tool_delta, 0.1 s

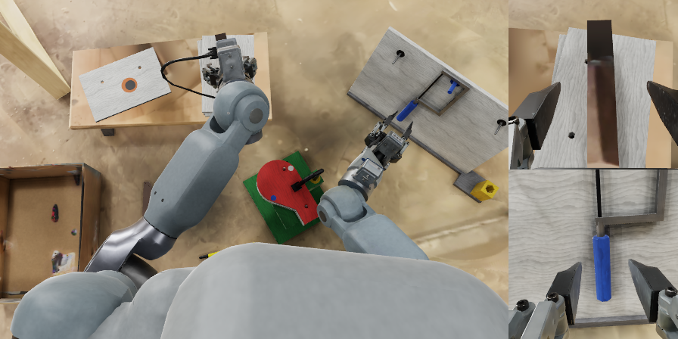R 363 1059 337, 59 26 76, 79 1 -62, 42. L -62 972 449, -14 75 65, 98 -1 21, 73. Camera 1190, 0 98 20, 100 0 0

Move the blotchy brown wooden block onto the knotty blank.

R500500500500500500501 L498497513501500501499
